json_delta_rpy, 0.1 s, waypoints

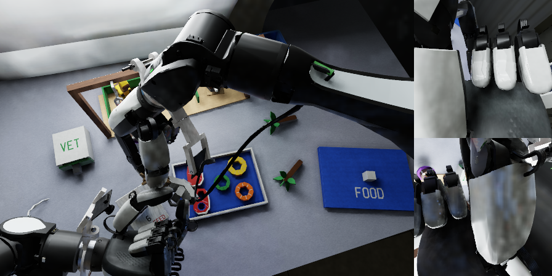R 353 93 178, -78 28 -56, -63 -43 65, 16, tips 24 93 78, 27 55 84, 23 74 8, 41 72 -2, 58 70 -13. L 314 58 187, 69 -72 -2, -71 -67 -24, 14, tips 35 -91 67, 36 -55 75, 15 -76 6, 30 -74 -6, 46 -72 -18. Camera 225 27 636, 36 -7 -93, -20 -98 0

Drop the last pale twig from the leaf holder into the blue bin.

{"right": {"position": {"x": 2.0, "y": 1.4, "z": 0.0}, "rotation": {"roll": -0.1, "pitch": 0.0, "yaw": 0.7}, "grip": 0.13, "thumb": {"thumb_x": 0.0, "thumb_y": 0.5, "thumb_z": 0.1}, "index": {"index_x": 0.0, "index_y": 0.1, "index_z": 0.0}}, "left": {"position": {"x": 0.2, "y": -0.2, "z": 0.3}, "rotation": {"roll": -0.2, "pitch": 0.2, "yaw": 0.3}, "grip": 0.00, "thumb": {"thumb_x": 0.1, "thumb_y": -0.2, "thumb_z": 0.0}, "index": {"index_x": 0.0, "index_y": 0.2, "index_z": 0.1}}}
